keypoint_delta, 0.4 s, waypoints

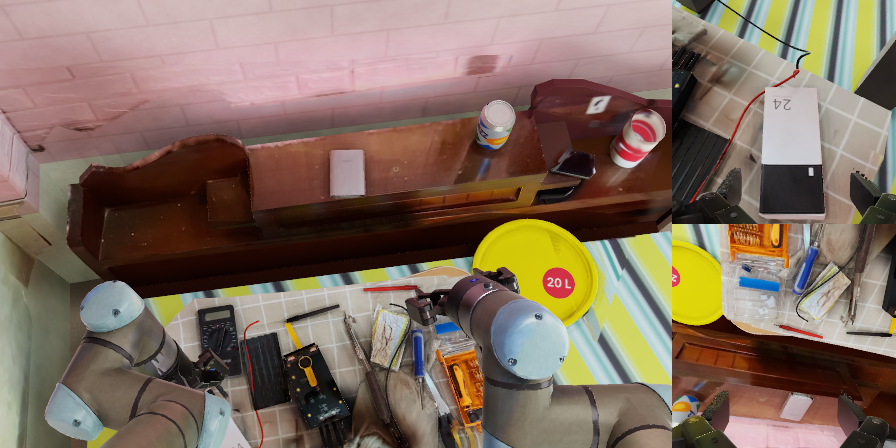R 163 1028 284, -15 88 45, -95 1 -32, 87. L -223 1219 126, 25 90 -34, -80 0 -60, 88. Camera 1267, 0 94 35, 100 0 0

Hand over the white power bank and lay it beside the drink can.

R500500500500500500500500500 L511538485502500500501500502
